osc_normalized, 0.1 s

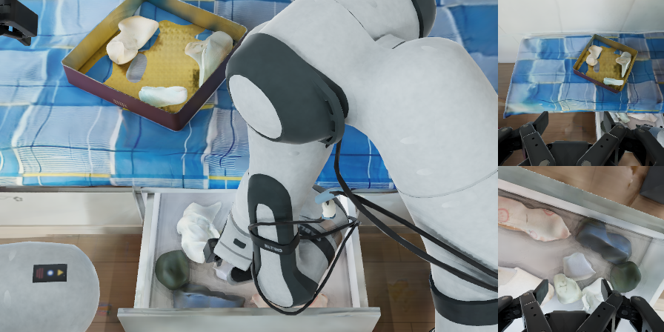R 282 22 -164, 10 16 -98, -30 95 12, 85. L 347 338 344, 48 0 -88, 0 -100 0, 89. Camera -199 -3 851, 57 1 -82, 2 -100 0

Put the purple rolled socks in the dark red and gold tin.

[0.008, 0.013, -0.065, 0.002, -0.001, -0.004, -0.92, 0.000, 0.000, 0.000, 0.000, 0.000, 0.000, -0.99]
